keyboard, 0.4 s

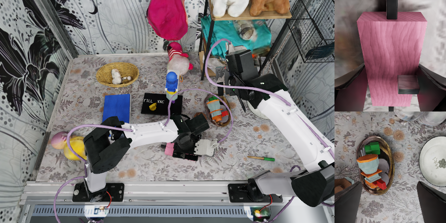R 224 606 458, 9 65 75, 99 -16 3, 74. L 38 833 286, 25 97 -4, -24 2 -97, 58. Camera 852, -3 86 50, 100 3 0

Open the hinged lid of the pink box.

R> r1 w1 L> r3 s1 z25
